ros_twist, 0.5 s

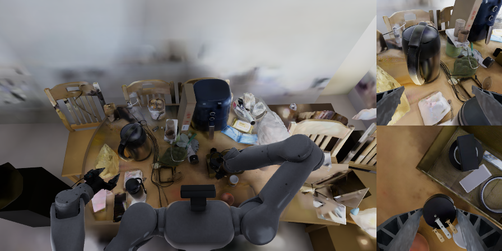R 310 -147 118, 13 12 -98, 66 -75 -1, 39. L 249 403 305, 75 -32 -57, -37 -93 3, 83. Camera -148 17 1300, 55 2 -83, -1 -100 -2

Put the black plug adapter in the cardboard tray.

right_twist: {linear: {x: 0.157, y: -0.079, z: -0.019}, angular: {x: 0.02, y: -0.02, z: -0.08}}
right_gripper: {position: 0.000}
left_twist: {linear: {x: 0.000, y: 0.000, z: 0.000}, angular: {x: 0.00, y: 0.00, z: 0.00}}
left_gripper: {position: 0.083}
